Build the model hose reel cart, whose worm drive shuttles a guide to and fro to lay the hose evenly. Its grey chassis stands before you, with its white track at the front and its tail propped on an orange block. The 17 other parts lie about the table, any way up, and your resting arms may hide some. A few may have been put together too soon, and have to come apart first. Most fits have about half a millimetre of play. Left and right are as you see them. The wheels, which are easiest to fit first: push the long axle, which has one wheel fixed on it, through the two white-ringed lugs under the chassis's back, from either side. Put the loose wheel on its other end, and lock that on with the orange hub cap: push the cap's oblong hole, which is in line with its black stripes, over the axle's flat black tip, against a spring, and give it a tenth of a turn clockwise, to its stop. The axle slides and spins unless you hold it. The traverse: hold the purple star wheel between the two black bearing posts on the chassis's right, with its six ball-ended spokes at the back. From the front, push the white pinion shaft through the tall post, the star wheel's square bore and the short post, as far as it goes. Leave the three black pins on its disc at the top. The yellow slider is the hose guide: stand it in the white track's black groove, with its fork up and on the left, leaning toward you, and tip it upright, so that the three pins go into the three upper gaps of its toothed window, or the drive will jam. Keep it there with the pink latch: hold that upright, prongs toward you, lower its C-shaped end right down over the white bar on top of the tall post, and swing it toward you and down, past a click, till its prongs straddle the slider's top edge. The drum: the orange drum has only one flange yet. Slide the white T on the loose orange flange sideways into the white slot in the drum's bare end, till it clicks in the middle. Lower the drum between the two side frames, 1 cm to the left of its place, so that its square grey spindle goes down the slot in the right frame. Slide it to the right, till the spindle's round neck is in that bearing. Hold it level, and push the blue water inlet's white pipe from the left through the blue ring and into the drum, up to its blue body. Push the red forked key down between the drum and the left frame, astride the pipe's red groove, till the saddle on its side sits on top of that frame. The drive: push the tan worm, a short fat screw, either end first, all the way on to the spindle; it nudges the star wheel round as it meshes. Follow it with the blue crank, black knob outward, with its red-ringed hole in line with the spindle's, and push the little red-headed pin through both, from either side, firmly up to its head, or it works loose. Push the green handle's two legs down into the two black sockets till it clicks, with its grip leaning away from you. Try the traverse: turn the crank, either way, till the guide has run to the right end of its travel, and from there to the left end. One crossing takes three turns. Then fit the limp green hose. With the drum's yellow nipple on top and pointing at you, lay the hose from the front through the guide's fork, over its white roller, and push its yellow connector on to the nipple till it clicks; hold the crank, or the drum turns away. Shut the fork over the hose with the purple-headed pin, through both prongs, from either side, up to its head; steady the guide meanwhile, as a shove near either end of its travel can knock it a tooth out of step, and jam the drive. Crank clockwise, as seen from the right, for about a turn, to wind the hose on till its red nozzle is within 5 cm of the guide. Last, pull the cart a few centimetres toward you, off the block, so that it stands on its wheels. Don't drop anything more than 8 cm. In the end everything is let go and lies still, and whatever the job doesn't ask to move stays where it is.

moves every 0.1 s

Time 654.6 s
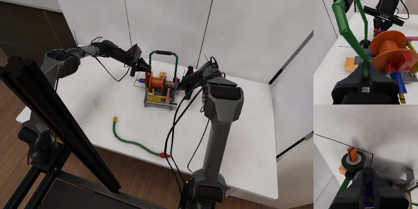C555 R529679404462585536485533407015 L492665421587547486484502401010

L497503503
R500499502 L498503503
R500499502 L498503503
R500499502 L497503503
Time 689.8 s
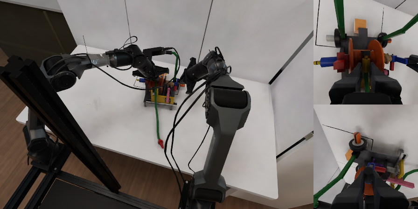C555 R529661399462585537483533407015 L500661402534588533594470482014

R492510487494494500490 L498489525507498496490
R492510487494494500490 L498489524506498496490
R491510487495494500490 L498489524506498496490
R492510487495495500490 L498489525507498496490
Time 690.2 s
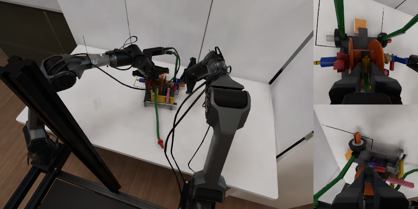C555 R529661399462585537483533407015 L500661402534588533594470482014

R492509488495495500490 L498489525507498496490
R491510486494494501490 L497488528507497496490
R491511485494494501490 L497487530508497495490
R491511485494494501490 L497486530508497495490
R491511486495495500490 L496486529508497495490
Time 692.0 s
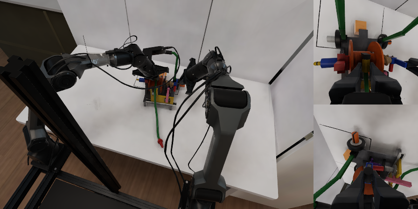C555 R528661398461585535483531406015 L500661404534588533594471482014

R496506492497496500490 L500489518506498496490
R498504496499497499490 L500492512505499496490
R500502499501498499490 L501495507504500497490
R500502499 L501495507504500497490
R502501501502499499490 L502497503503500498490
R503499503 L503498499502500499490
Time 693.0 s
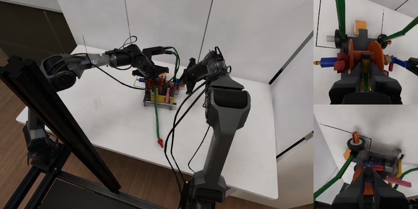C555 R528661398461585535484532406015 L500661403534588534594470482014

R506495509505502499490 L503504492
R507495510505502499490 L503504491499501501490
R507495510505502498490 L504505491
R507494510505503498490 L504505490
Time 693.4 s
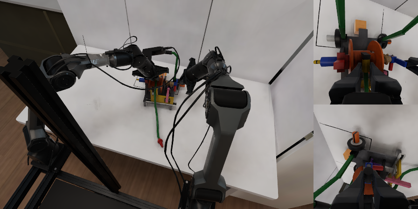C555 R528661398461585535485532406015 L500661403534588534594470482014

R507494510505503499490 L503505491
R507495510505503499490 L503505491
R507495510505503499490 L503505491
R507494510505503499490 L503505491
R507495509504504499490 L503505491
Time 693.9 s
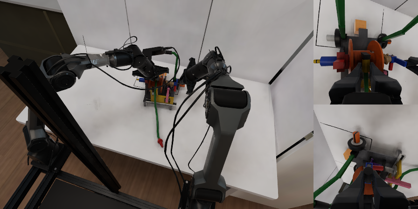C555 R528661398462585536486533407015 L500661403534588534594470482014

R506495508504504499490 L503505491
R505496507503503500490 L503504492
R504497505502503500490 L503504493
R504497504 L503504494
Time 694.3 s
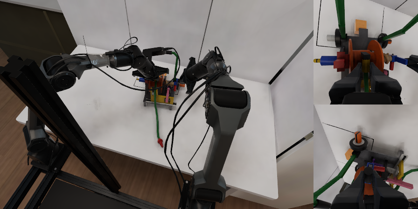C555 R528661399462585537486534407015 L500661403534588534594471482014

R504497504 L503503494
R503497504 L503503495
R503497503 L502503495
R503497503 L502503495
R503497503 L502503495
R502497503 L502503496
R502498502 L502503496
R502498502 L502503496
R502498502 L502503496
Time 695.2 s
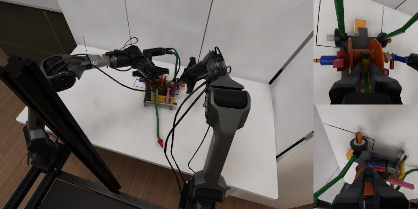C555 R529661400463585538485535407015 L500661402534588534594471481014

R501498502 L502503497
L502502498
L501501499
hold
L501502499
R498501497499499500490 L500501498
R496503496498498500490 L500500497
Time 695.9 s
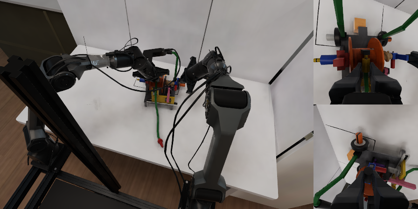C555 R529661400463584539484535408015 L500661401534588534594471481014

R495504495497497500490 L500499496500500499490
R495504495498497500490 L499499494
R495503495498497500490 L499499494
R495504495498497500490 L496498498501499499490
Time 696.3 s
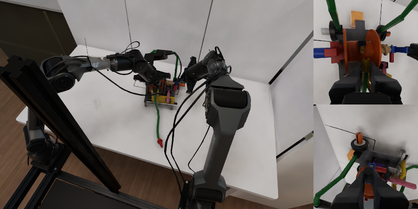C555 R529661400463584539483535408015 L501663396534589531594471480014

R495504495498497500490 L492494504502498498490
R495504495498497500490 L494489510504497497490
R495504495498497500490 L495484513504497497490
R495504495498497500490 L496482515504498497490
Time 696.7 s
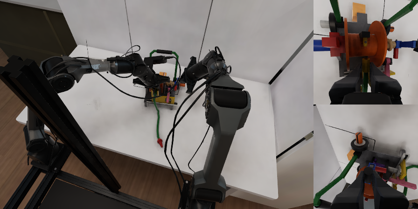C555 R529661400463584539483535408015 L501666394533589530594471481014

R496503495498497500490 L496483515505498497490
R496503495498498500490 L496483515505499497490
R496503496 L496483515504498497490
R497503497 L496485514504499498490
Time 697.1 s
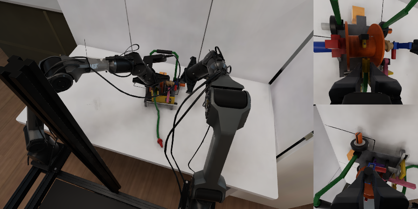C555 R529661400463585539483535408015 L501664395534589531594470481014

R498503497 L497490512503499499490
R498502498 L498494508
R499502498 L500496505
R499502498 L501497502
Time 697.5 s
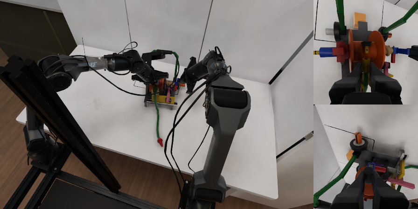C555 R529661400463585538484534408015 L500662397535588534594470481014

R499502499 L501498501
R499502499
R499502499
R499501499
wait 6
L499502502
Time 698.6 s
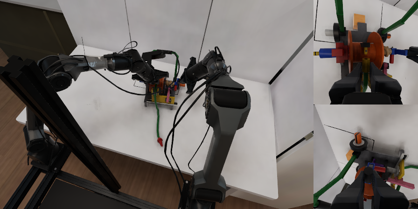C555 R529661400463585538484534407015 L500661398535587534593470481014

L499502505
L499502506
L500503506
L500505503
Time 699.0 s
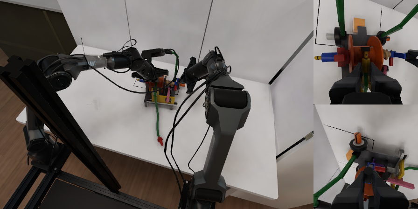C555 R529661399463585538484534407015 L500660400536586535593469480014

L500506500
L499507499
L499506499
L499506499
L500505499
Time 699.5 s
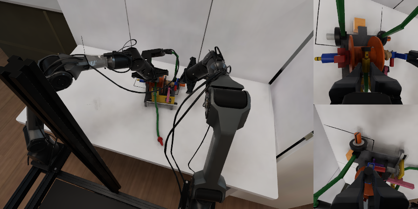C555 R529661399463585538484534407015 L500661400535587535593470481014

L500504499
L500502499
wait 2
L500501500
L501501502
L501501502
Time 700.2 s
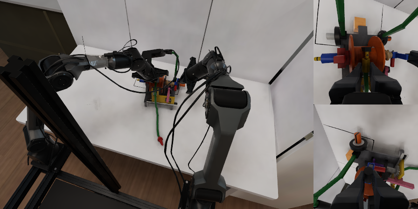C555 R529661399463585538484534407015 L500661400535587534593470481014

L501500503
L501500504
L501500505
L500500504
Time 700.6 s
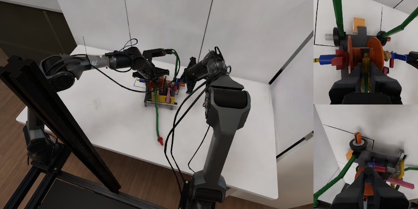C555 R529661399463585538484534407015 L501661401535587534593470480014

L500501502
hold
hold
L500500502
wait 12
L500500501
L499499502
L499499502
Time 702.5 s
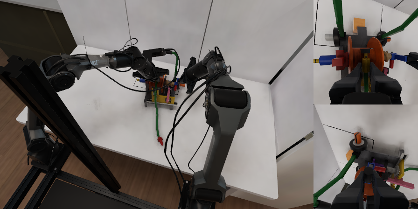C555 R529661399463585538484534407015 L501661401535587534593470481014

hold
hold
hold
hold
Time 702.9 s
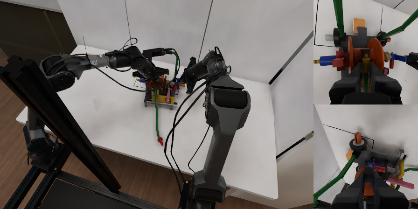C555 R529661399463585538484534407015 L500661402535587534593470481014

hold
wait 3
R499502498499499500490 L500499504501499500490
R497503495498498501490 L499497509502499499490
R496505493497497501490 L499495514502498499490
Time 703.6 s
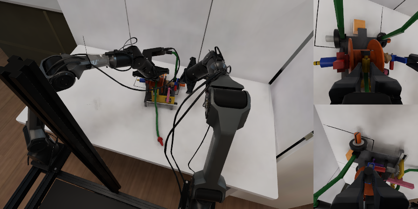C555 R529661399463585538484534407015 L501661402535587534593470481014

R494506490496497501490 L498493518503498498490
R493508488495496501490 L497491523504498498490
R491510485493495501490 L496489527506498497490
R490511483492495502490 L496487531507497496490
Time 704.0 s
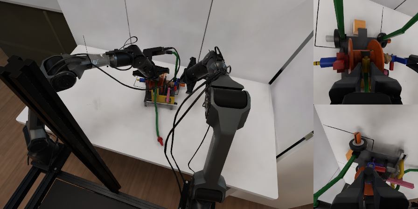C555 R529661399463585538483534407015 L501661403535588533594470481014

R489512481492494502490 L495486533507497496490
R489512481492493501490 L495486533507497496490
R488513479492492501490 L495485533508497496490
R488514478491491501490 L495484533508497496490
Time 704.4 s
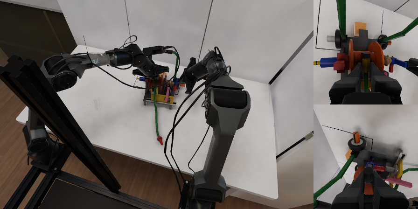C555 R528661399462585537481532407015 L500661405535587534594470481014

R488515477491490501490 L495483534508496495490
R487516475490490501490 L495482536509496495490
R486516474490489501490 L494481538510496494490
R486516474490489501490 L494481538509496494490
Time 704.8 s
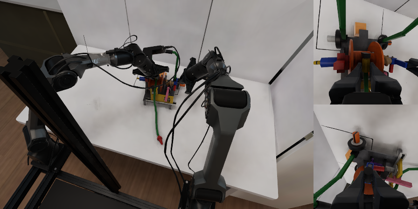C555 R528661399462585537481532407015 L500661405535587534594470481014

R486516474490489501490 L494481537509496494490
R486516474490489501490 L494481537509496494490
R486516474490488500490 L495481536509496494490
R487516474490488500490 L495481536509495494490
R487515474491488500490 L494481536509495494490
R487516474491488500490 L495481536509495494490
R487516474491488500490 L495481536509495494490
R487516474490488500490 L495481536509495494490
R487516474490488500490 L495481536509495494490
R487515475491488500490 L494481536507498494490
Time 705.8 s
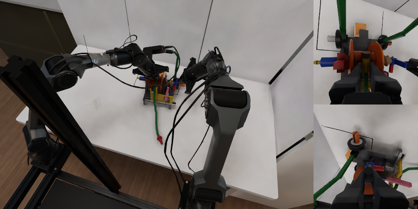C555 R528661399462585537480532407015 L500661405534587534594471480014

R487515475491489500490 L494482536505501495490
R487515475491488500490 L494482536505500495490
R487515475491488500490 L494482536507498495490
R487515474491488500490 L494482534508496495490
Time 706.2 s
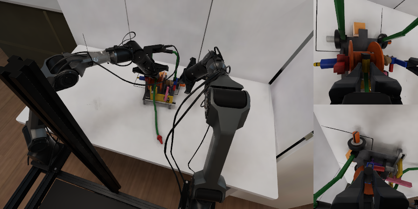C555 R528661399462585537479532407015 L500661406536588530593470478014

R487515474491488500490 L494482534508496495490
R487515474491488500490 L494482533508496495490
R487515474491488500490 L494482534509496495490
R487516474491488500490 L494482534509496494490
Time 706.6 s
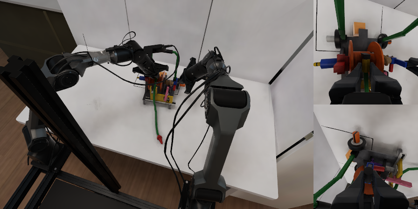C555 R528661399462585538479532407015 L500661406536589530593470478014

R487515474491488500490 L494482533509496494490
R487515474491488500490 L494482533509496494490
R487516474491488500490 L494482534509496494490
R487516474491488500490 L494482534509496494490
R487515474491488500490 L494482534509496494490
R490513478492489500490 L496484528508496495490
R492510481493491500490 L497486523506497496490
R494508484495493500490 L498489519505498496490
R496506488496494500490 L499491514505499497490
R497505490497495500490 L500492511504499498490
R498503492498496500490 L500494508503499498490
R499503494498497500490 L500494507502499498490
R500502496499498499490 L501496504
R501500497 L501497502501500499490
R501500498500499499490 L502497501
R502499500 L502498499
R502498501501500499490 L502499497500500500490
R502498501 L502499497
R502498501 L502499498
R502498501
R502498501 L501499499
R502498501 L501499499
R502498501 L501499499
R502498501
R502498501
R501499500
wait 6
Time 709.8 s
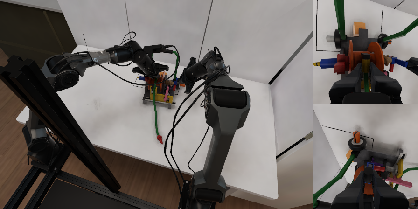C555 R528661400463585538479532408015 L500661406535589530593471478014

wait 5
R501498502 L501500497
R502497504501501500490 L502501494499501500490
R502497504 L502502495
R502497505502501500490 L502502493
R503496506 L502503491498501501490
R503496506 L502503491
R503496505 L502503491
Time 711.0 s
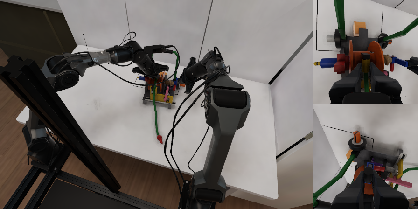C555 R528661400463585538480533408015 L500661406535589530593471478014

R503496505 L503503492
R503496505 L502503492
R503496505 L502503492
R503496505 L502503493
R503497505 L503502493
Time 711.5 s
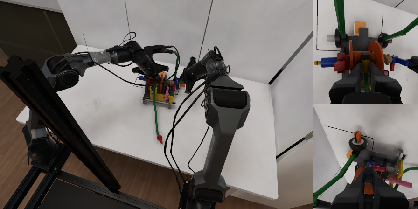C555 R528661400463585538481533408015 L500661405534589530593471477014

R503497504 L502502494
R502498503 L502502494
R501498502 L502502495
R501498502 L501502496
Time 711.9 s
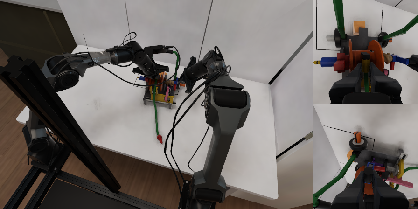C555 R529661400463585538480533408015 L500661405534589529593472477014

R500498502 L501502497
R500498502 L501502497
R500498502 L501502497
R500498502 L500502498
R500498502 L500502498
R500498502 L500502498
R500499501 L500502498
L501502498
L500502498
L500502498
L500502498
L500502498
L500502498
L500502498
L500502498
L500502498
R499500500 L500501501
R497501498 L499500504500500499490
R496502497499499500490 L498499506
R495503496 L498498508501499499490
R495503495498498500490 L498498510
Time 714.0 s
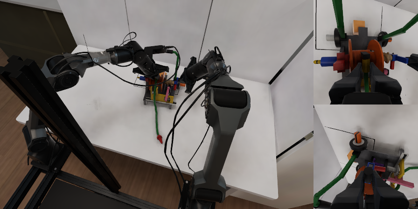C555 R529661400463584539479533408015 L500661405535589529593471477014

R495504495498498500490 L498498509
R495503495 L498498509
R495503496 L498498509
R495503496 L498498509
R495504495 L498498509
R496503496 L498498509
R497503496 L498498508
R497503496 L498498507
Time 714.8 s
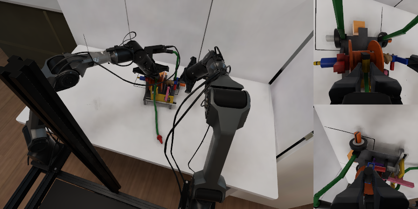C555 R529661400463584539479533408015 L500661405535589529593471477014

R497503496 L498498506
R497503496 L498498505
R497503497 L498498504
R498503497 L498498504
R498502497 L498499503
R498502498 L499499503
R499502498 L499499502
R499502498 L499499502
R499502499 L499499502
R499502499
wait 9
L500500500500500500514
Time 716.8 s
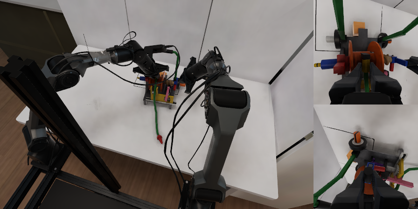C555 R528661400463585538480533408015 L500661406535589529593470477015

L500500500500500500506
hold
L499501498
L500501497
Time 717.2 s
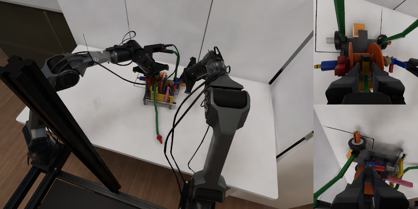C555 R528661400463585538480533408015 L501661407536588530593470478020

L500501497
L499501497
L499501498
L499501498
L496486494
L493471490
L485461491
L480456495501501501500
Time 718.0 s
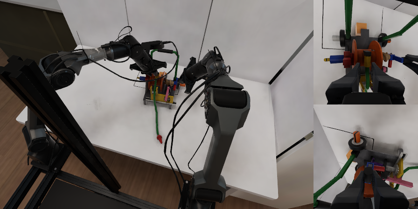C555 R528661400463585538480533408015 L497654405534589529593472478020

L472466503502503503500
L464478510502504505500
L461488513502504506500
L461499516501505507500
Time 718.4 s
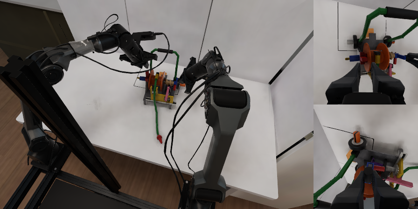C555 R528661400463585538480533408015 L485646409530590531594477474020

L463507518500505507500
L465511520500506507500
L477508513500505505500
L476507513500505504500
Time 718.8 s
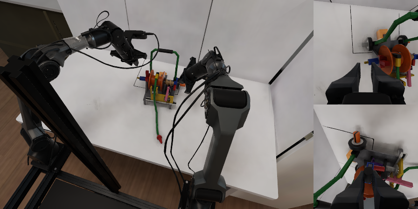C555 R528661400463585538480533408015 L474649415525592530594484469020

L473508513500506505500
L467510516500507506500
L475507513500505504500
L474507511500505504500
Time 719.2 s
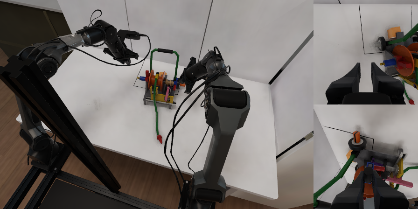C555 R528661400463585538480533408015 L465652420521594528593490464020

L471507511500505504500
L466509512500506505500
L475506510500505503500
L474506509500505503500
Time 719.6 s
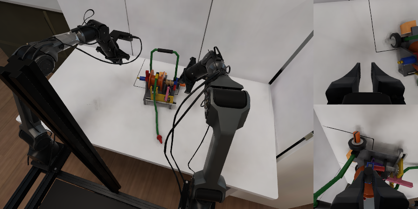C555 R528661400463585538480533408015 L453656424517595526591495459020

L471506509500506503500
L466508511499507503500
L475506509500505502500
L474506508500505502504
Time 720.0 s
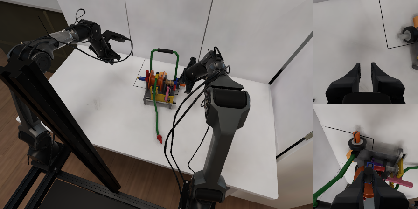C555 R528661400463585538480533408015 L442658427514596524588499453021

L471508506499506503500
L464509507499507503500
L473505506500505502500
L473505504500505501500
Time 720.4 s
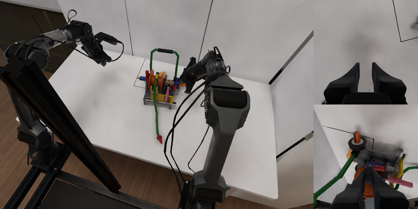C555 R528661400463585538480533408015 L432661428511597521586501448023

L471506503500506501500
L465508503499508502500
L473506504500505501500
L473505502500505501500
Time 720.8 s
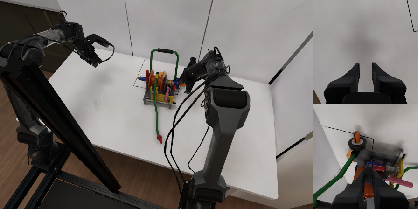C555 R528661400463585538480533408015 L420664429510598518582503442023

L470507500499506501500
L464508499499508502500
L473505500500506501500
L473505498500506501500
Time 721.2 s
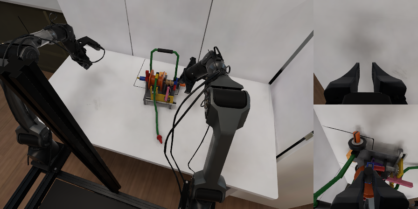C555 R528661400463585538480533408015 L409667428508599515577503437023

L470506497499506500500
L465508495499507500500
L473506497500505500500
L473506494499506500500
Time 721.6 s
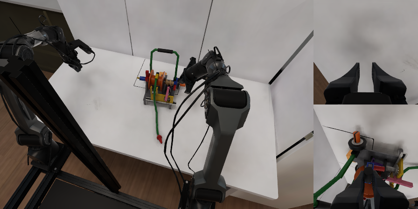C555 R528661400463585538480533408015 L398669426508599512573502432023

L471506493499506500500
L465507490499508500500
L474505492500505500500
L475505491500506499500
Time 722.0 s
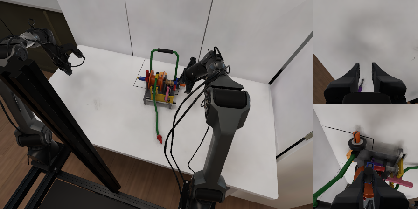C555 R528661400463585538480533408015 L387671423508599509568501427023

L472506489500506499500
L467508486499508499500
L475506490500506499500
L475505488500506499500
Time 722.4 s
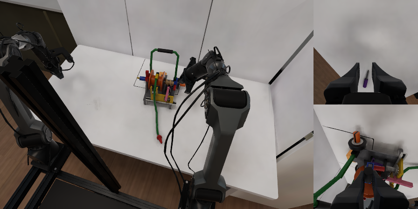C555 R528661400463585538480533408015 L377674418509599507563500422023

L474506484500507498500
L469508481499508498500
L476506486500506498500
L478505484500506498500
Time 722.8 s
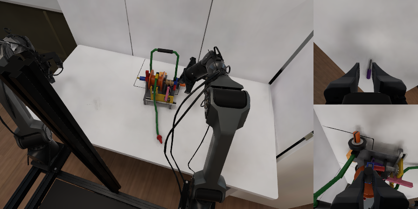C555 R528661400463585538480533408015 L367676413511599505557498418023

L477507480500506498500
L475507478500507497500
L479506482501506498500
L483507486501505498506
